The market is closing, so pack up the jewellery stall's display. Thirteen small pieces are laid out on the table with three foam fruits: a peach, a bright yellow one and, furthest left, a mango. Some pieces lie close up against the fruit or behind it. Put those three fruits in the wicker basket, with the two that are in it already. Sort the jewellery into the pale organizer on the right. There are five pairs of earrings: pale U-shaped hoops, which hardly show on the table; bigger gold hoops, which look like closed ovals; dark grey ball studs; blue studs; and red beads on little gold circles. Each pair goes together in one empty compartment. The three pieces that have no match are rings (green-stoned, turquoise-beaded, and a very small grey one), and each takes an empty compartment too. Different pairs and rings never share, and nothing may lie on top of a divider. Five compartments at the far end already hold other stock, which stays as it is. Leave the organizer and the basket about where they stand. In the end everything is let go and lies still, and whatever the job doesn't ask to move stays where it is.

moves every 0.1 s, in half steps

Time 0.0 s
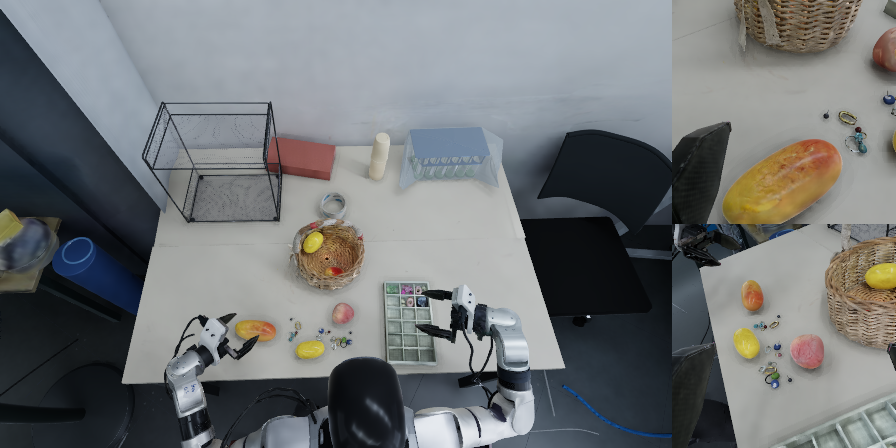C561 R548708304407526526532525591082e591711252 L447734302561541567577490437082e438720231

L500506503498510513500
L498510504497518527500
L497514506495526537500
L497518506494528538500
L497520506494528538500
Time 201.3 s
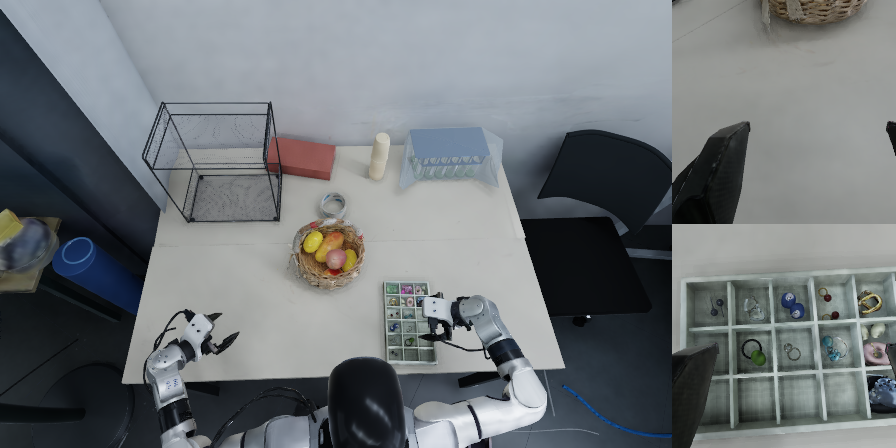C561 R556742306438578505510502599080e592694259 L436733303558550564574499433063e433707233

R489496499
hold
hold
hold
hold
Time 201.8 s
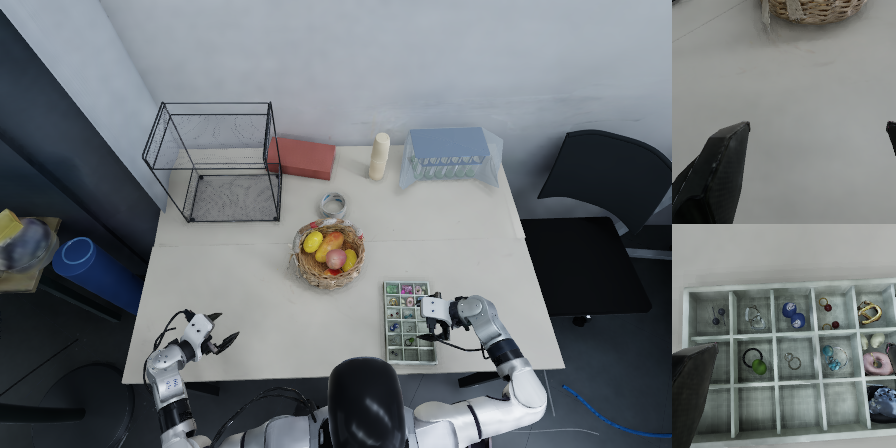C561 R554741306436577505509501600080e592694259 L436733303558550564574499433063e433707233

hold
hold
hold
hold
hold
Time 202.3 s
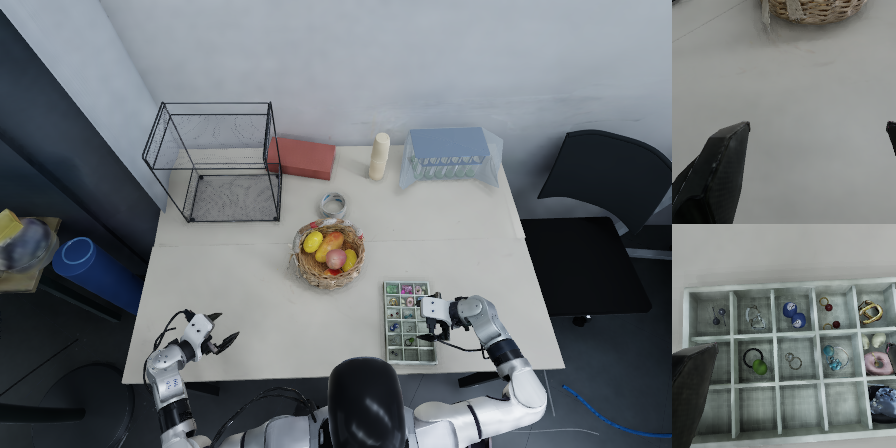C561 R554742306436577505510502600080e592694259 L436733303558550564574499433063e433707233

hold
hold
hold
hold
hold
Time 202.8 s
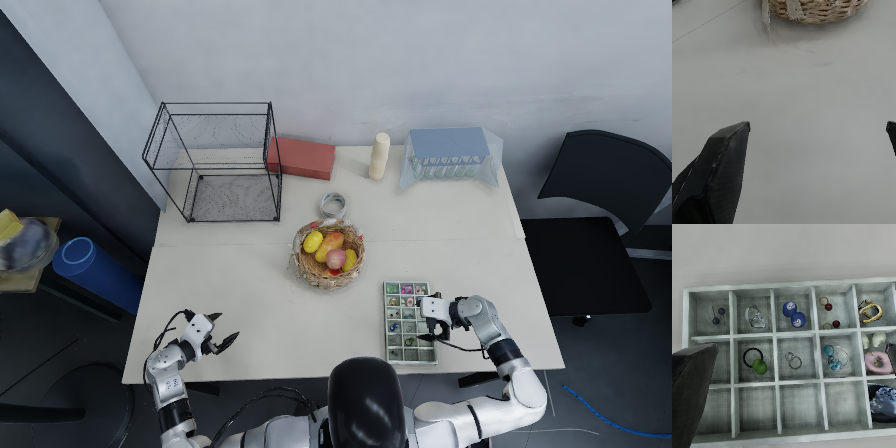C561 R554742306436577505510502600080e592694259 L436733303558550564574499433063e433707233

hold
hold
hold
hold
hold
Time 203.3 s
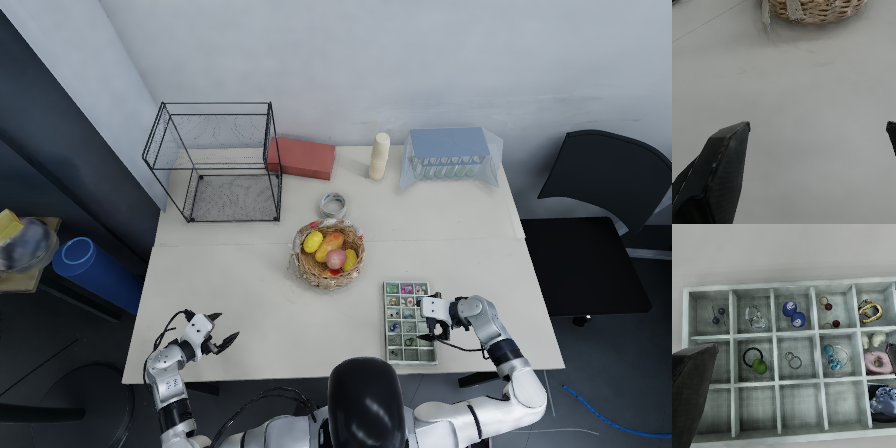C561 R554742306436577505510502600080e592694259 L436733303558550564574499433063e433707233

done
